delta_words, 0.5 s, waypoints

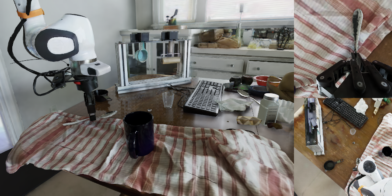R -214 307 602, 0 100 1, -33 -1 94, 6. Camera 337, -1 37 93, 100 3 0

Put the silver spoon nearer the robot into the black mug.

R right 48 up 114 near 52 tipnear 5 ccw 26 tipleft 8 close 6
